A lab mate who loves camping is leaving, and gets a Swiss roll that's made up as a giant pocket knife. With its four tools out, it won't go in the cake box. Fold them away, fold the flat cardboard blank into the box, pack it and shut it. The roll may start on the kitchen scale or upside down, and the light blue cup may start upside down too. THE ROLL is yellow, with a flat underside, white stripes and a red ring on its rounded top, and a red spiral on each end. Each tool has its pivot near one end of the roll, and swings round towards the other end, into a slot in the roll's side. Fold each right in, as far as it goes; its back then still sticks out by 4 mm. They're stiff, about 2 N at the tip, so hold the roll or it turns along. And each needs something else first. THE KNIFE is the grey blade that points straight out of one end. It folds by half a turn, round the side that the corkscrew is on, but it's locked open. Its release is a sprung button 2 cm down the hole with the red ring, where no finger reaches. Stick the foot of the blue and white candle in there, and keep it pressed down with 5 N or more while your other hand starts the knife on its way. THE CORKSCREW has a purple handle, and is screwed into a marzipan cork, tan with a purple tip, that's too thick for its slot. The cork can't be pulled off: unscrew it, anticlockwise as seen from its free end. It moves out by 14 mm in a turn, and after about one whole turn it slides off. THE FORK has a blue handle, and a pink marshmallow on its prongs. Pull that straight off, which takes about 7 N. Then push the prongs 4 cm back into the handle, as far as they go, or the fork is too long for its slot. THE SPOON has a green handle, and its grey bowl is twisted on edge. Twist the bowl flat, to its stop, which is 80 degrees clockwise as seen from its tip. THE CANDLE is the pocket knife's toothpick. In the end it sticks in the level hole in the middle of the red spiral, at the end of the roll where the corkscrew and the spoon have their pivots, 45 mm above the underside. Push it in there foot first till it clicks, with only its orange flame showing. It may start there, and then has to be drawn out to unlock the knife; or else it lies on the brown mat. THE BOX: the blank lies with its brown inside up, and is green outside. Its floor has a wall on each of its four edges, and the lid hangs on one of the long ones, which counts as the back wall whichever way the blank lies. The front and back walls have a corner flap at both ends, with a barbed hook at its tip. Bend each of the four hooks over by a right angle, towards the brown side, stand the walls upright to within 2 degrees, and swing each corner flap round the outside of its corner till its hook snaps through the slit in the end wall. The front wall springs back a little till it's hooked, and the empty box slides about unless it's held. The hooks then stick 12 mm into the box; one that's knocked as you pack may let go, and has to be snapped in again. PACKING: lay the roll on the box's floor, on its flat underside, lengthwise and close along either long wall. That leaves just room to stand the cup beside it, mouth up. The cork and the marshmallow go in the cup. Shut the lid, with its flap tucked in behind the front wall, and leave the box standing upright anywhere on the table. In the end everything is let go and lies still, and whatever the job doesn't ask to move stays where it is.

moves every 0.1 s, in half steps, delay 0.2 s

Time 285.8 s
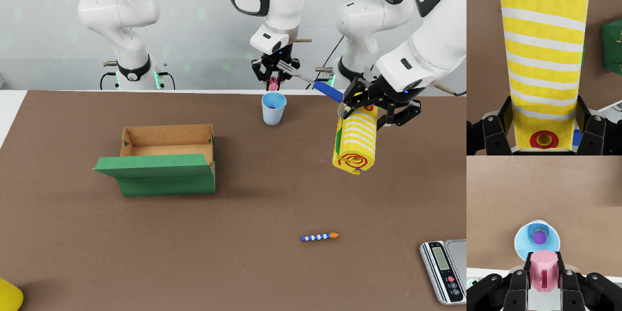C553 R528689451498600497400498493028e428588506 L567647381473595513407470524069e610590489

R517520501507498495490
R516514503505498497490
R516510503505500497490
R516506503
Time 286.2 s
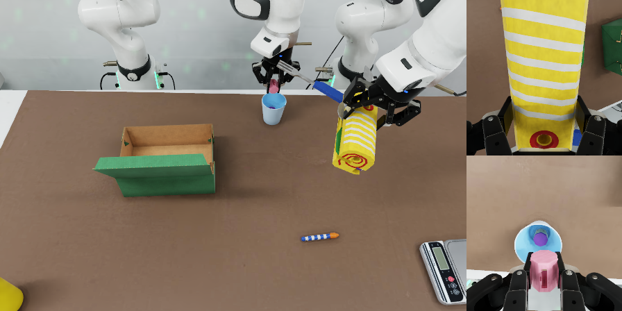C553 R529691451498600498400498493028e428588504 L567647381473595513407470524069e610590489

R516506503505500497490
R516506503505500497490
R516506503505498497490
R516506503505498497490
R516506503505498497490
R516506503505500497490
R516506503505500497490
R516504503505500497490
R514502502
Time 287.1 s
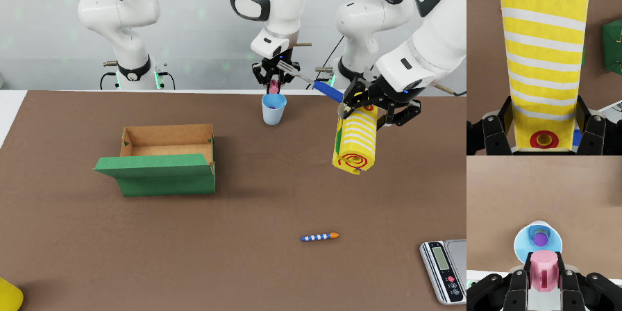C553 R529692451498600498400498493028e429588504 L567647381473595513407470524069e610590489

R516502500
R514500499
R514500499
R514500499
R514500499
R514500499
R513500500
R511498499
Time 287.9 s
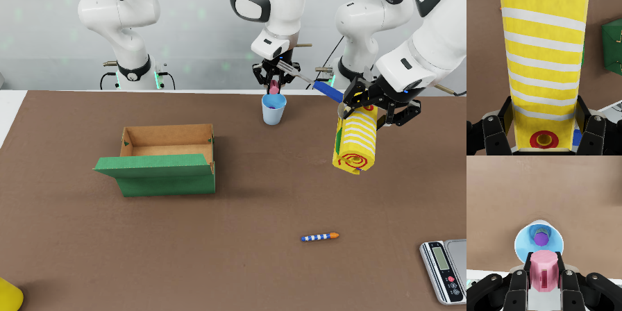C553 R529692451498600499400498493028e429588503 L567647381473595513407470524069e610590489

R507498498
R503496497
R500496497
R500496497
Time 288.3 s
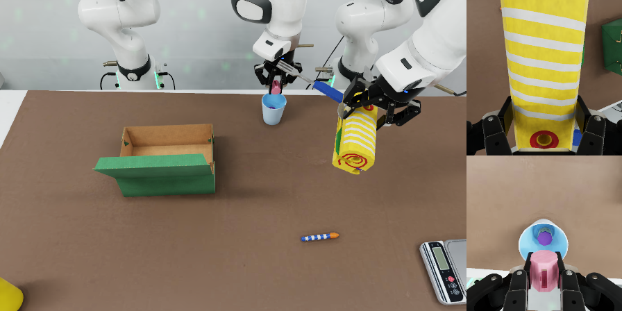C553 R531693452499600500400499493028e429589501 L567647381473595513407470524069e610590489

R500496497
R500510497 L492496504510494513490
R500522497 L484492507521490525490
R500534497 L477488512529486537490
R497544500 L476486513534484544490
R496550502 L477484512535484548490
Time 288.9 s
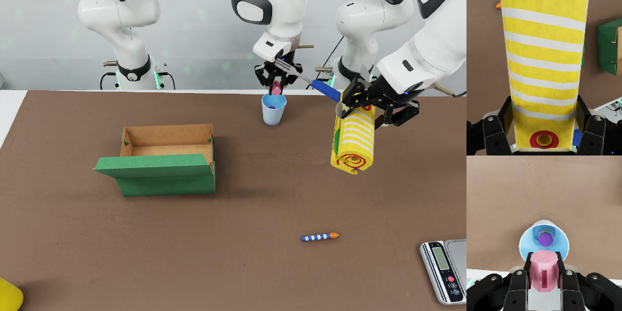C553 R531693451500600500400500493028e429589500 L565647381468593516408465520069e610591488

R495552503 L477480512535484548490
R495550503 L476476513535484548490
R495548506 L474474515535482548490
R493534505 L481474513527488536490
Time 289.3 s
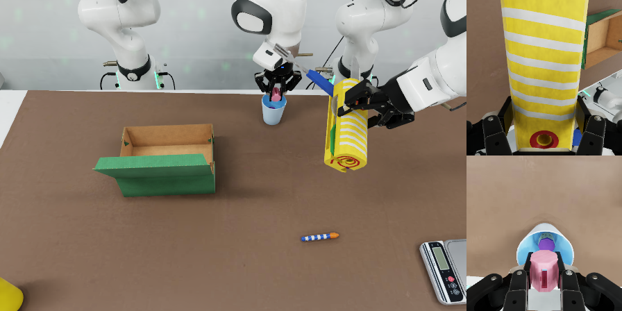C553 R531700451500600501400500493028e430590496 L562647383448581526417445506069e613593483

R495522503 L490480512516492524490
R492510501497500500514 L495482512508496515490
R493504499497500500507 L495480512505496509490
R491502498497500500507 L497478513505498509490
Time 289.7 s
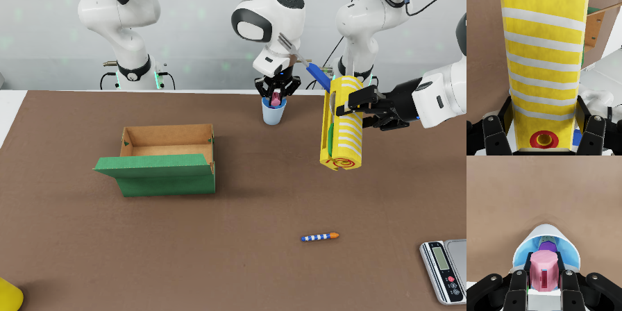C553 R532704451500600502400500493028e431591493 L560646383436570532425434494069e616594479

R490502499 L497480513505498509490
R490502499 L497480513504498508490
R490502499 L498480512504498508490
R490502499 L498480512504498508490
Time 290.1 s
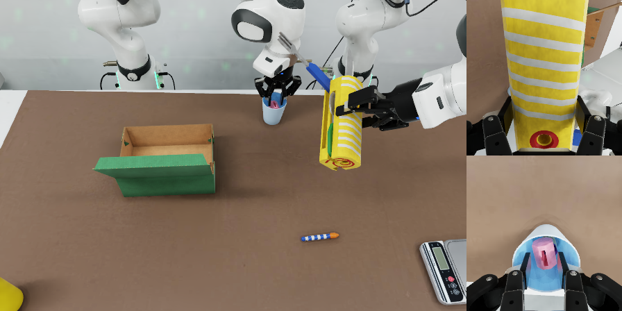C553 R532705451500600502400500493035e431591493 L559646383435569532426433494069e616594479

R490502499 L498480512504498508490
R490502499 L498480512504498508490
R490500499 L498480512504498508490
R493498499 L499482510504498508490
R493496499 L502488507
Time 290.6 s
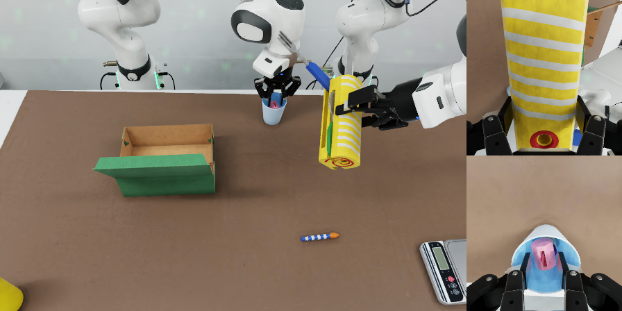C553 R532705451500600502400500493035e431591493 L559645383434568532427432494069e616594479

R493494499 L503492505
R493494499497500500494 L500496506
R494494498497500500494 L500496506
R494492498497500500494 L500496506
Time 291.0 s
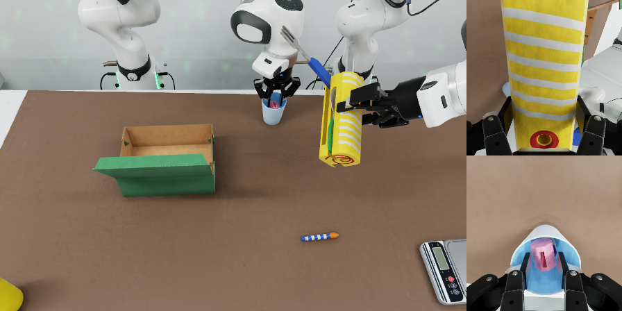C553 R532706451500600502400500493035e431591493 L559644384432566533428431492069e616594479

R493492499 L500496506
R493492499 L500496506
R493492499 L500496506
R493492499 L500498506
R493492499 L502498504
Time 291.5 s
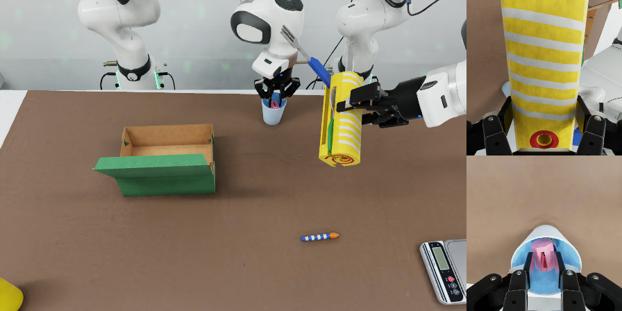C553 R532706451500600502400501493029e431591493 L559644384432566533429430492069e616594479

R493492499 L502500504
R494494500 L500502503
R496496502 L500504503
L500504503
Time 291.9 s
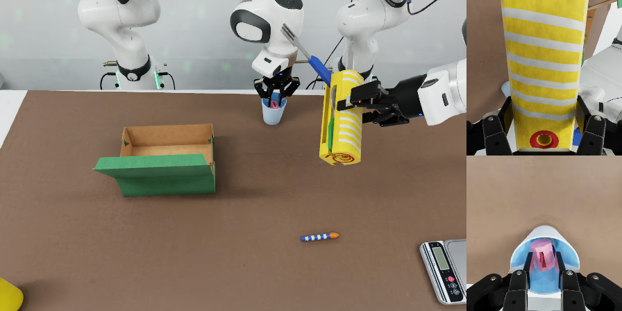C553 R531705451500600500400500493029e431591494 L559643384432566533429430492069e616594480

R500484503 L500504503
R500470503 L500504503
R500454503 L500504503
R500442506 L500504503
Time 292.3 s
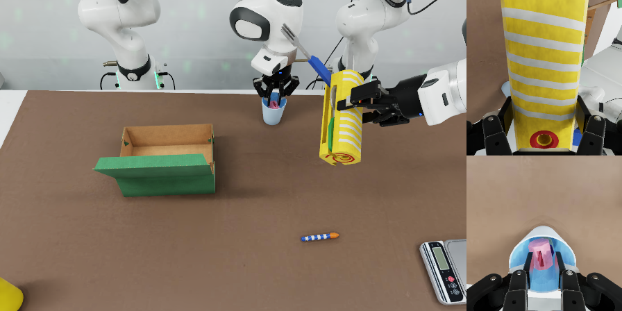C553 R531704451500600499400500493029e430590496 L559643384432566533429430492069e616594480

R500420506 L500504503
R502404504 L500504503
R503422503506498500500
R502418501506498500500
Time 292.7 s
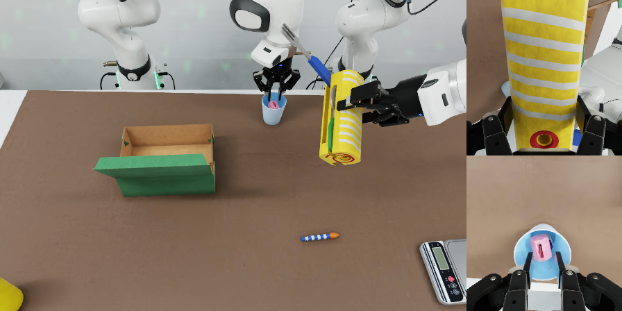C553 R531697451500600498400500494029e429589500 L559643384432566533429430492069e616594480

R500416503508498499500
R500432503510498501500
R484428497509500495500
R467426496509504489500
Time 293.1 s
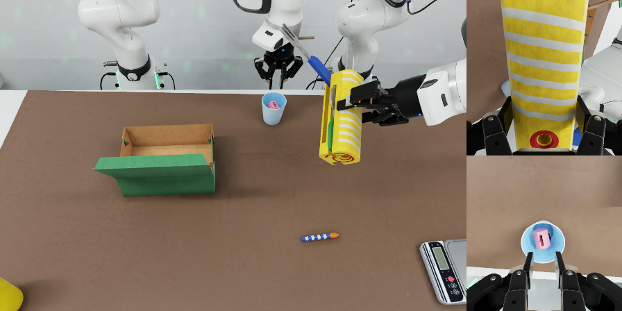C553 R531686451500600496400500494029e428588507 L559643385432566533429430492069e616594480

R450420492509506484500
R454438493505504488500
R446440496502506488500
R443442502503506487500
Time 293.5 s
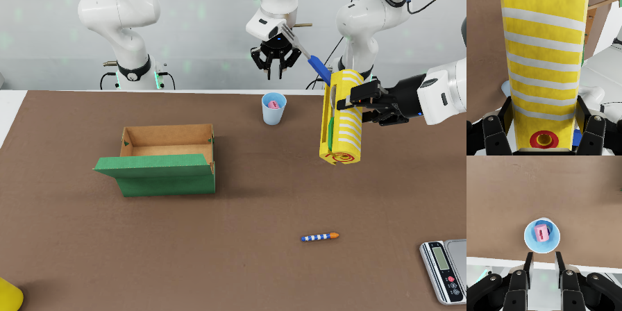C553 R528675449506600499400506496029e426587514 L559643385432566533429431492069e616594480

R439436501503506484500
R452452501505504488500
R452450504503504487505
R454448508506504487505
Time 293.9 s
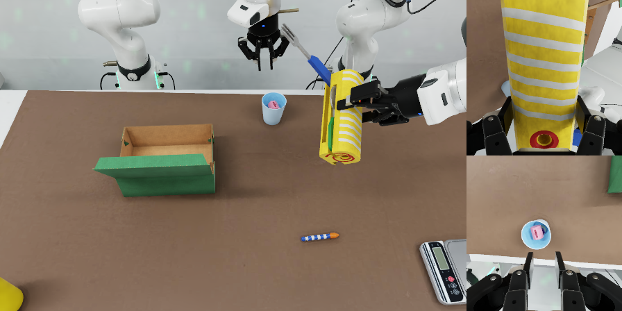C553 R520665447512599497401512500029e422586526 L559643385432566533429431492069e616594480

R450442507506506484505
R460456508506504487500
R458452509506504487500
R457450511507504485500
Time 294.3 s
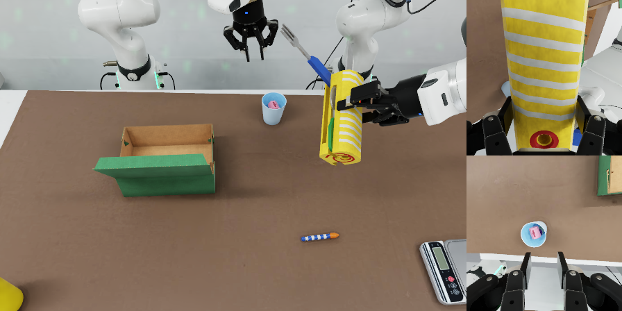C553 R513655445519598496402519505034e418587535 L559643384432566533429431492069e616594480

R451442508507504482500
R464458509506502487500
R462454508507502485500
R465452507507502485500
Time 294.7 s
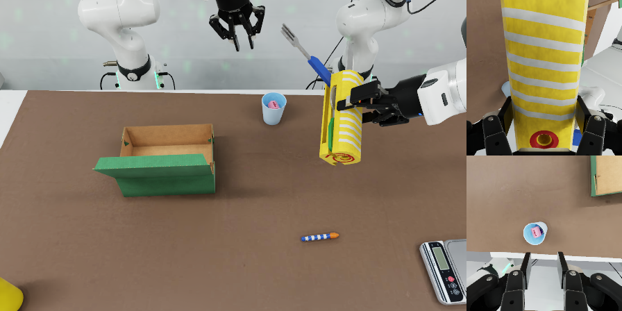C553 R506646444526596494404526509034e415589542 L559643384432566533429430492069e616594480

R458444504507502482500
R469458506507500485500
R478452498506502484505
R489446488507502482505
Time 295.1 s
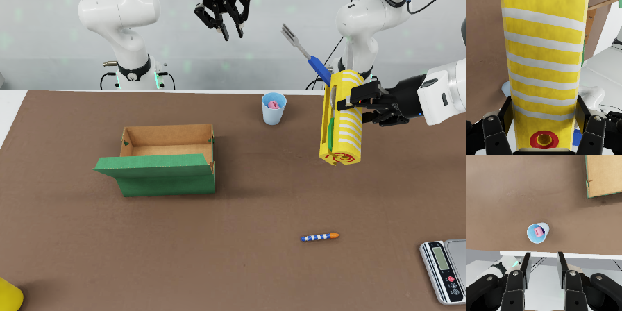C553 R499637443532594493406533513034e412590546 L559644384432566533429430492069e616594480

R491434479510504479505
R504426464511504478500
R519422453511504478500
R532424443511502478500
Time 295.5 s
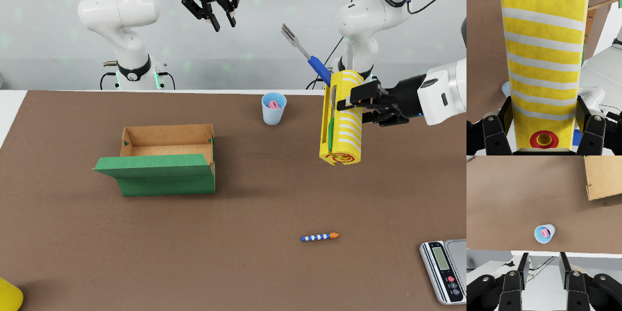C553 R495628440540591491411541517039e410591548 L559644384432566533429430492069e616594480

R536452454510500485500
R545458444513500485500
R553458434516502484500
R557448423515504482500
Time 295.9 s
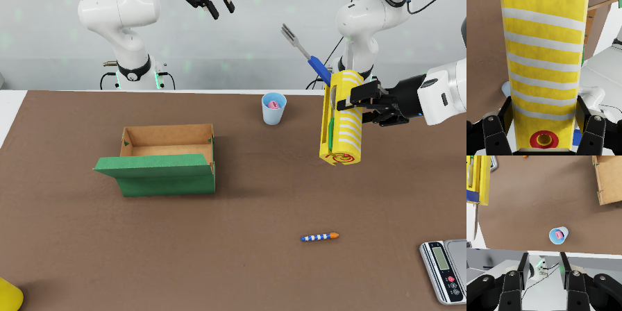C553 R495617435549586489416550519039e409590545 L559644384432566533429430492069e616594480

R549458432514504486500
R551456427513504485500
R553452424511504483500
R558444418511506481500
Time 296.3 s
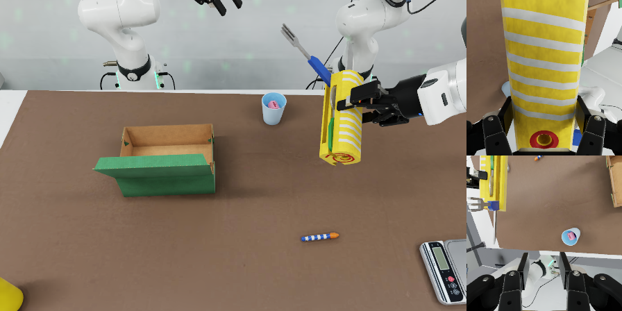C553 R500610428555583490420556522039e411587537 L559644384432566533429430492069e616594480

R548458433511504483500
R551458430513504485500
R553456424513504482500
R556452421513504482500
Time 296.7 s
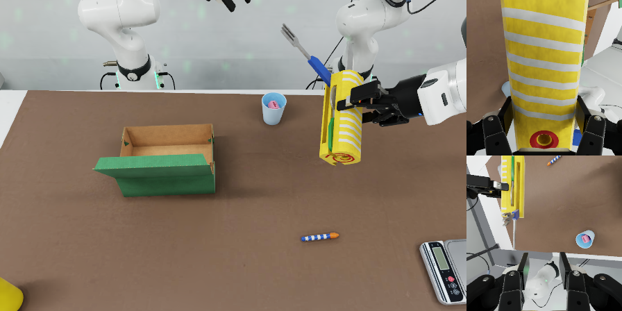C553 R504602421560579489425561526039e412586530 L559644384432566533429430492069e616594480

R548462431511502483500
R553486440510502488500
R555506450511500491500
R558518460509500492500
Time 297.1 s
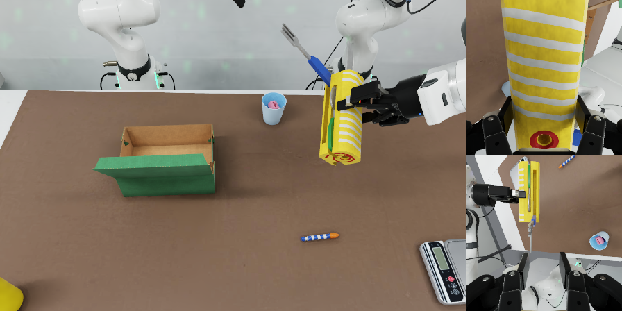C553 R509596413565575488430565529039e414585523 L559644384432566533429430492069e616594480

R553518468509498492500
R549520473511498493500
R544520479509498495500
R541520479509498495500
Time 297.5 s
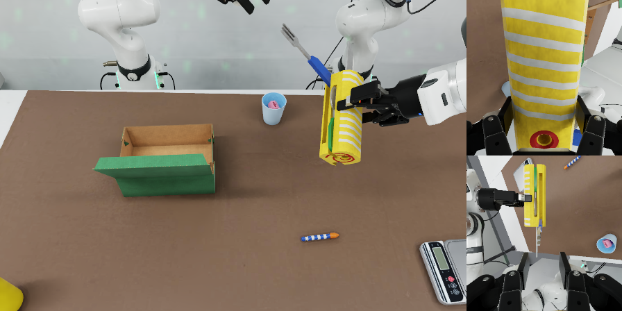C553 R513597410567574488432567530039e415585519 L559644384432566533429430492069e616594480

R542520481508498496500
R541522482508498496500
R540524481508498496500
R537524481508498496500
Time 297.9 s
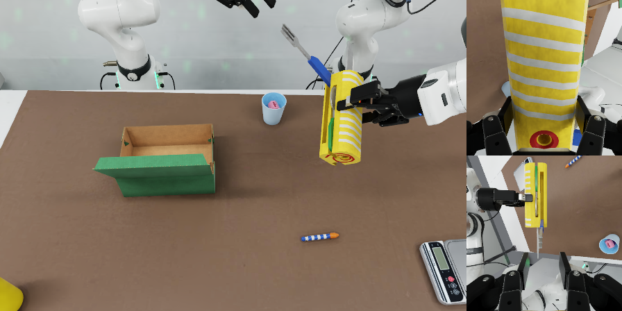C553 R515598409567573488432567530039e416585517 L559644384432566533429430492069e616594480

R531522482508498496500
R527520483508498496500
R526518485508498496500
R526516485508498496500
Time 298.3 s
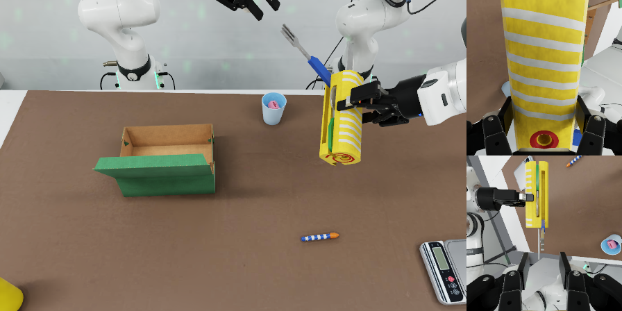C553 R517599409567573488432567530039e416585516 L559644384432566533429430492069e616594480

R524516487508498496500
R524516487508498496500
R524516487508498496500
R524516487508498496500
R524516487508498496500
R523514485507498495500
R519508487
R511498491
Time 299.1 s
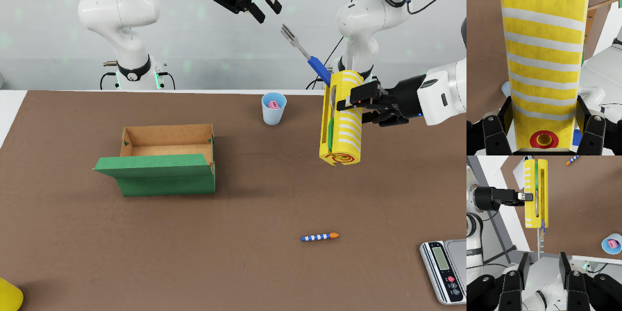C553 R518601408567573490432567531039e417585515 L559644384432566533429430492069e616594480

R505492497
R503488500
R502488501
R502490501
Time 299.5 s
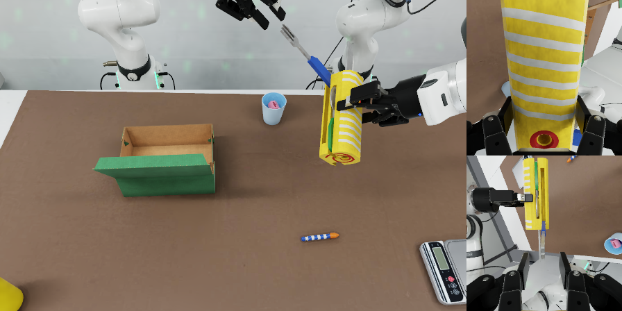C553 R520603407568573491433567532039e417585513 L559644384432566533429430492069e616594480

R502492501
R502492501
R502494501
R500496500
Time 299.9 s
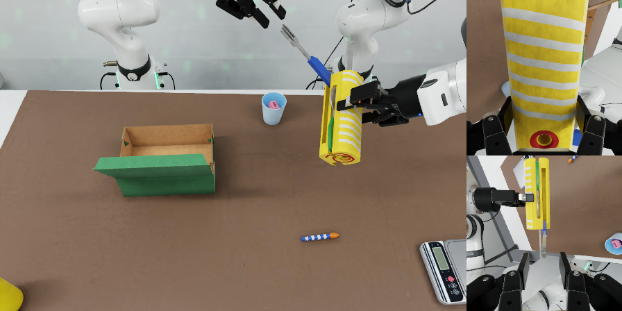C553 R520602407569572491433567532039e417585513 L559644384432566533429430492069e616594480

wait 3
R508510499
R517522499500498503500
R525532498
R531540494497498503500
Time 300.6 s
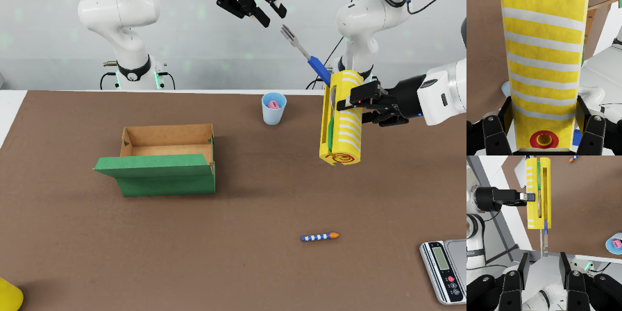C553 R521602407569572491433567532039e417585513 L559644384432566533429430492069e616594480

R532544493
R529546493495500503500
R517538496493500505500
R504528498493500505500
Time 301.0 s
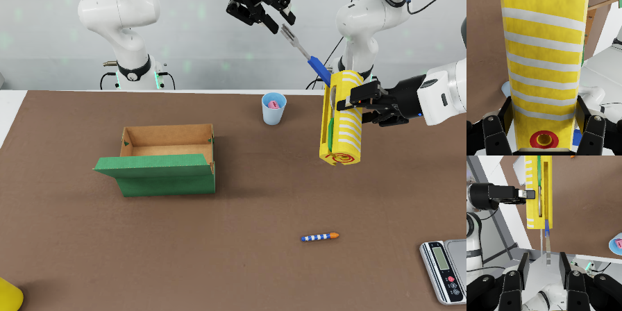C553 R526606407569572493433567531039e418585511 L559644384432566533429430492069e616594480

R494520500493500505461
R490514499493500505461
R490514499492500506461
R490514499492500506477
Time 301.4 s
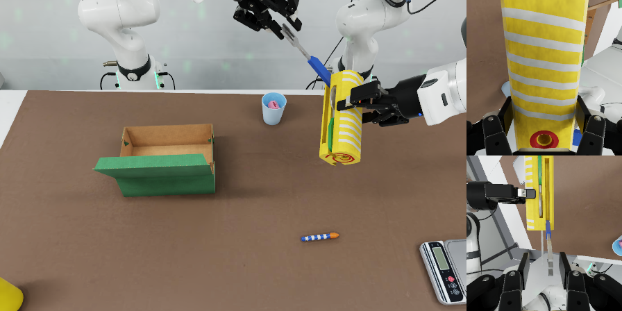C553 R529608406569572493433568531031e419586509 L559644384432566533429430492069e616594480

R490512499492500506493
R490512499492500506494
R490512499492500506494
R490512499492500506494
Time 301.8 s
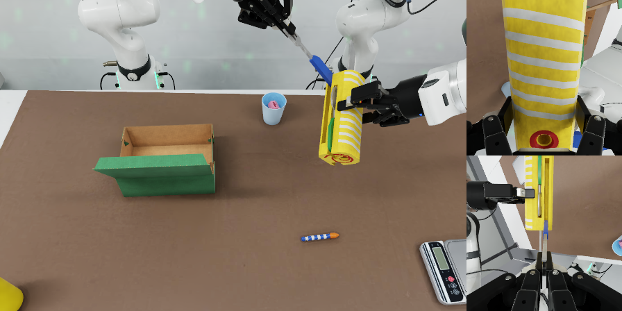C553 R528608406569572493433568531006e419586509 L559643384432566532429430492069e616594480

R490512499492500506494
R490512499493500505494
R490512499493502505494
R489512501496502505494
R489510501 L497498503
R489510501 L497498503
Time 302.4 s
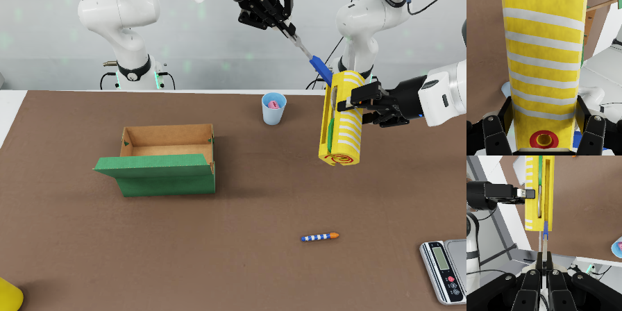C553 R529609406569572492433568530006e419586509 L559644384432566533429430492069e616594480

R489510501
R497522500
R508532499
R518544497497500503494
R525550495
R531554494499500502494
R532554493 L506500500
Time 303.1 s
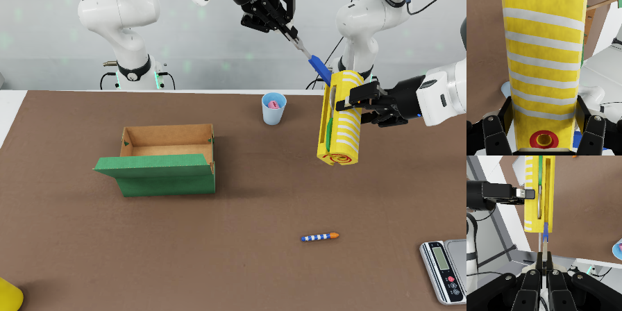C553 R530611406569572491433568530006e419586509 L559644384432565533429430492069e616594480

R535556493500498500494 L506500500
R535556493 L507500501
R525544495 L506498500
R518538497 L497494503
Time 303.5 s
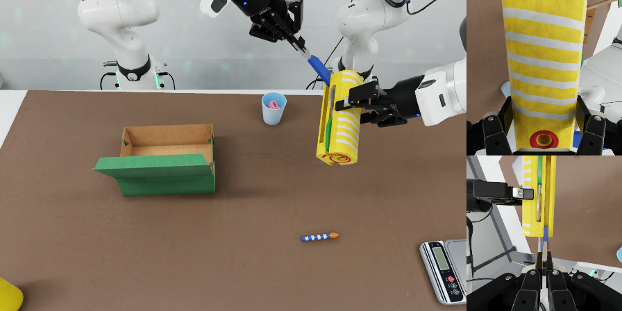C553 R535617406569572491433568530006e420586508 L559644384432566533429430493069e616594480

R513534497 L491492505
R510534498 L488492505
R501522498 L488492505
R493510496502500507494 L488492505
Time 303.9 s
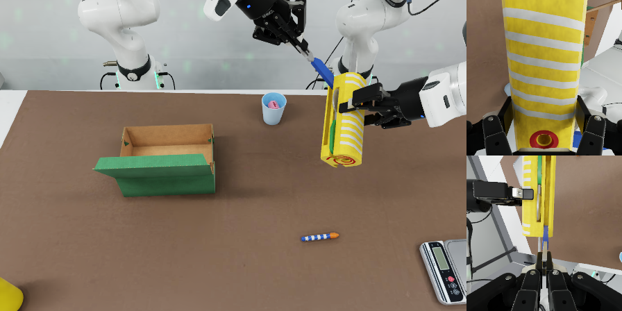C553 R536617405570571490434569529006e421586508 L561645384433567532428431493069e616594480

R493510496502500507530 L488492505
R493510496502500507530 L488492505
R494510498503500505530 L491492505
R496508499505500504519 L499494504
R498506499504500501506 L510498501
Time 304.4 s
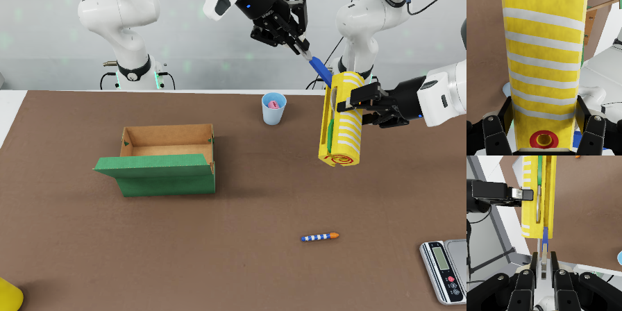C553 R536618405568572490432568528024e421586508 L559644384432566533429430493069e616594480

L515500497
L515502497
L515502497
L515502497
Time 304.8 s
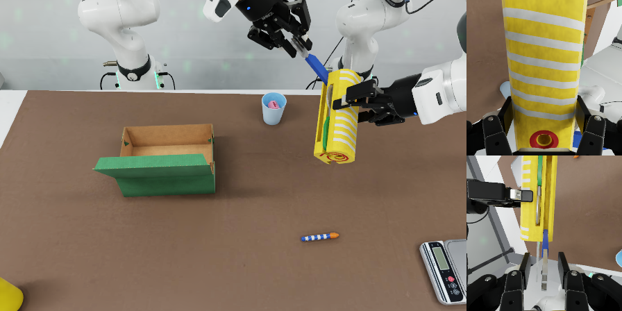C553 R535619405568573490432568528036e421586507 L557643385432566533429430493069e616594480

L515502497
L515502497
L515502497
R498496499 L514502499
R498494499 L510502501
R501484524 L504500501
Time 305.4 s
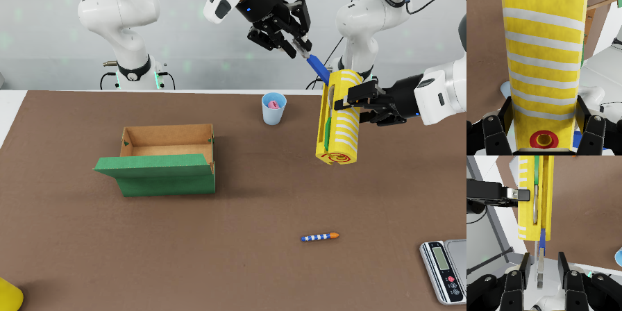C553 R535619405568573491432567529036e421586507 L558643384432566533429430492069e616594480

R503474549
R504466574
R502458593
R506472583486514504493
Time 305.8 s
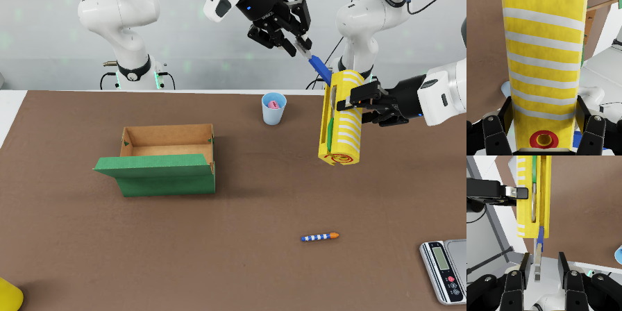C553 R536618407568573492432567530036e421586508 L559643384432566533429431491069e616594480

R509494567475526511493
R511516549464536514485
R512528542460538516492
R509532533457540516485
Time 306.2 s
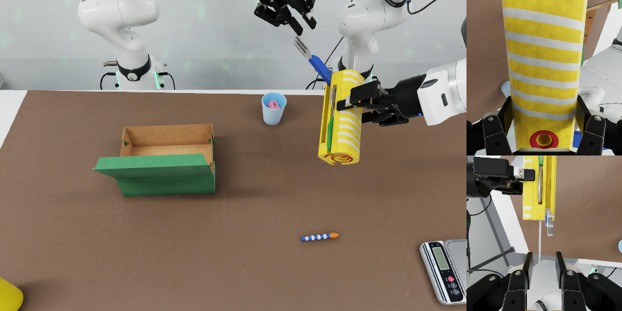C553 R539613416565574484432567530030e420585516 L559643384432566533429431491069e616594480

R502530525456540518492
R497528519455542517485
R497526519455542517492
R497524516455542517486
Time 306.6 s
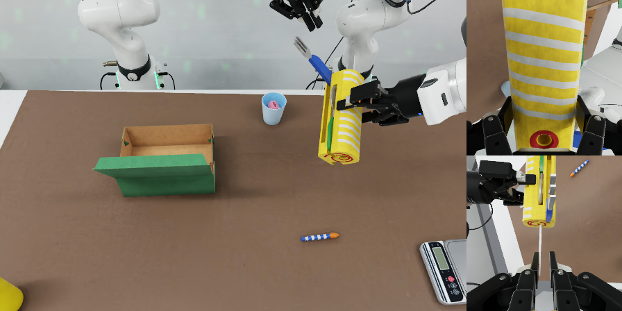C553 R545616421554574459432567530015e421586525 L559643384432566533429431491069e616594480

R497524516453542518492
R491518508448500543493
R483514501442460569500
R477508493441430592500
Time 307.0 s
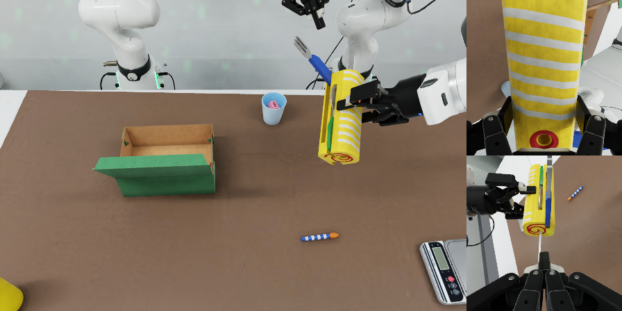C553 R548619425539568437431566529001e426588533 L559643384432566533429431492069e616594480

R478506489443414601500
R484508497447408607500
R495516503453404609500
R499520507454402610500
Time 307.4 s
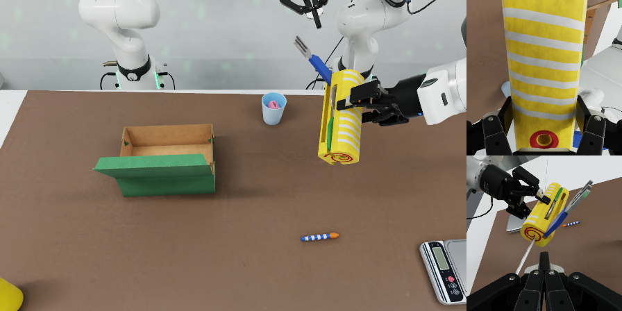C553 R546618424532562428407533487000e427589535 L559643384432566533429430492069e616594480

R504522508454402610500
R508528491468428578500
R511536475481458547500
R511540465492478522500
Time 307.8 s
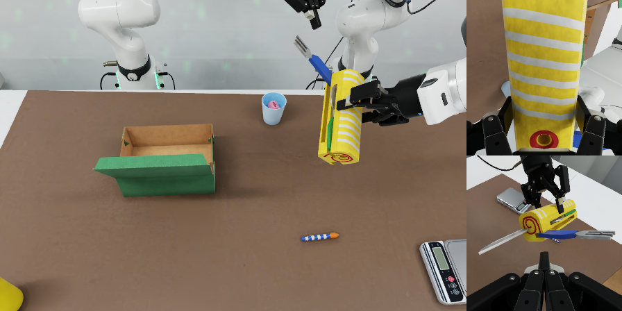C553 R545618424532562428421475444000e424587531 L559643384432566533429430492069e616594480

R515538463497488510500
R516530466498490506500
R515518476497492503500
R515510482499492502500
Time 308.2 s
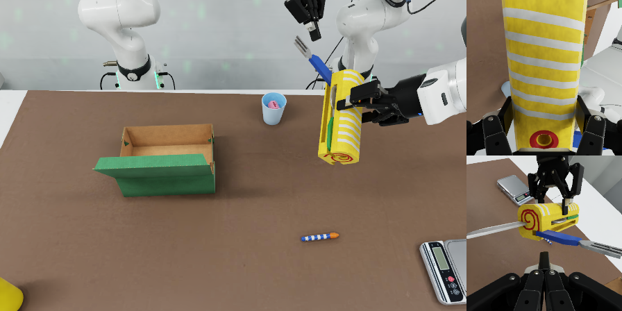C553 R545623419531563429432462437000e424587526 L559643384432566533429430492069e616594480

R516508484497494500500
R514506486497494500500
R516508484497494500500
R516510484
